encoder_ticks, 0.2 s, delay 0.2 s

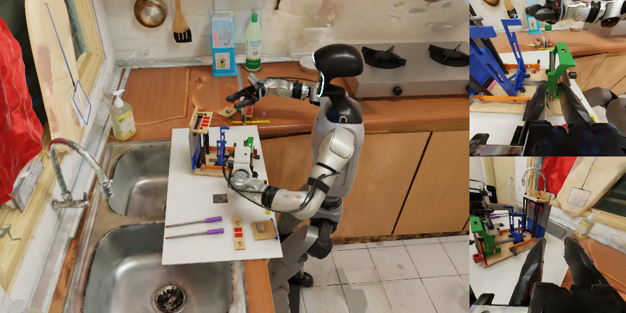R joints -14 -64 5 6 52 -2 46, 347 -189 140, 69 72 -5, 72 -67 18, 28. L joints -28 48 -31 5 -41 4 -63, 277 43 69, 6 -96 -28, -100 -6 0, 15. Camera 143 1033 919, 12 -76 -64, -99 -16 0
1894,1316,2106,2117,2636,2022,2573,28,1727,2594,1697,2100,1577,2094,1336,15

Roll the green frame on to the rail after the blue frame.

1894,1316,2106,2117,2636,2022,2573,28,1732,2594,1697,2096,1579,2095,1340,0
